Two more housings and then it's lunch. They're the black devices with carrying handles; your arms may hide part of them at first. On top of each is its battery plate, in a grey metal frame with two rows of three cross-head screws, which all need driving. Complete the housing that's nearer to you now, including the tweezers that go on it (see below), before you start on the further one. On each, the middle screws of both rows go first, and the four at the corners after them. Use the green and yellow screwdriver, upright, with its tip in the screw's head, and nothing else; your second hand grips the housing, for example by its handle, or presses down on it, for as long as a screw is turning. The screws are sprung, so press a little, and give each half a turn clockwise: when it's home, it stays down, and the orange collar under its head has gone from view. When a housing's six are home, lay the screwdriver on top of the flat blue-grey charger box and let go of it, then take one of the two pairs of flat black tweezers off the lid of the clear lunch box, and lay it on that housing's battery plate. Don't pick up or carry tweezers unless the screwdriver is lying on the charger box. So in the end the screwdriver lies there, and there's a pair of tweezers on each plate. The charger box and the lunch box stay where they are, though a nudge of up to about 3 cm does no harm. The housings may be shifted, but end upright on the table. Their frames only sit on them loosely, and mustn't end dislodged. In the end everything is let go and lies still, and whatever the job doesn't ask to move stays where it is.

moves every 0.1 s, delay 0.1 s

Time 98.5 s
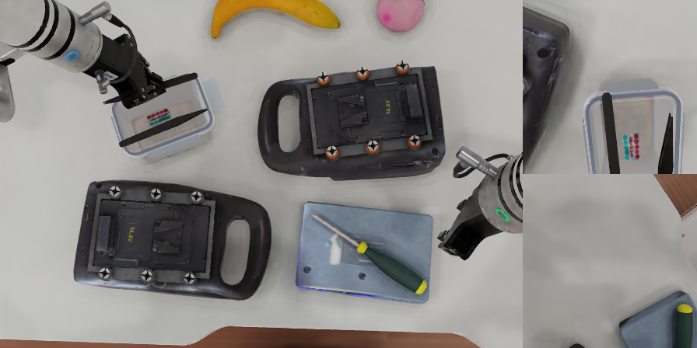C574 R546660278493600505443500418034e602575262 L460671325533594510470500596009e421581266

L500499499
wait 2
L500497492499501501500
L501494486499502501500
L500493476500505502500
L499494468500506503500
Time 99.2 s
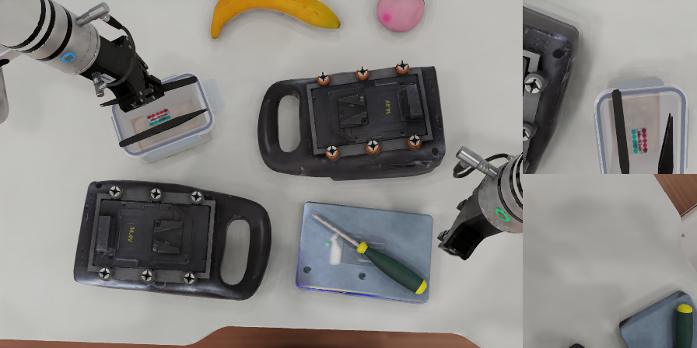C574 R546660278493600505443500418034e602575262 L461669318532594507474501597009e417578264

L498495476501504502500
L498497477501504502500
L500498471500506503500
L501498468500506503500
L501498469501505503500e486499486
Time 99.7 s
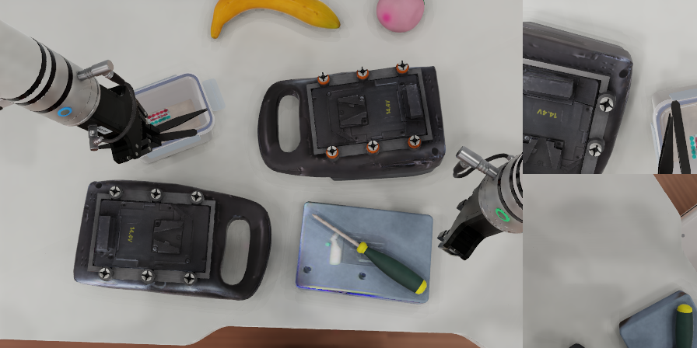C574 R546660278493600505443500418034e602575262 L462667300528596504485500599009e407575258

L501499468501506503500e487500487
L500500466500506503500
L499504466499507503500
L500508467499508503500
L501507478500505502500
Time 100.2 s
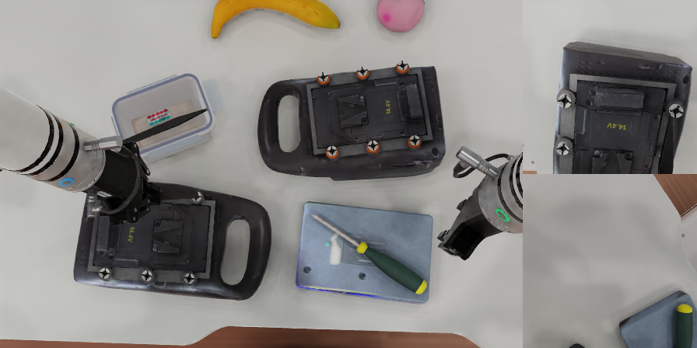C574 R546660278493600505443500418034e602575262 L462668284524597500497501600009e403575254

L502512486500505502500
L502518487500506502500
L504517490500504501500
L504513496
L503509499
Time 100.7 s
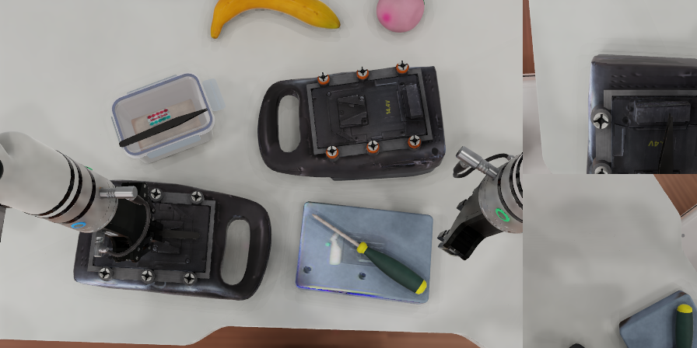C574 R546660278493600505443500418034e602575262 L463675278520598498504501600009e403578253

L502506500
L501502501500500500515
L501500502500501499515
L501500502501500499511
L501500502
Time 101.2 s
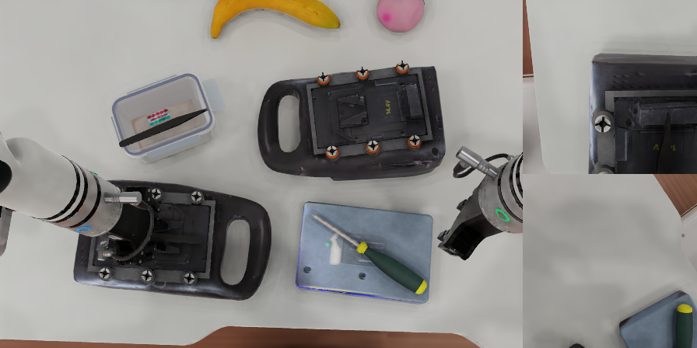C574 R546660278493600505443500418034e602575262 L462677278520598498504501600023e403579253

L502500501
hold
hold
R501497504501500502508 L501494500
R502494507503500505508 L501488500
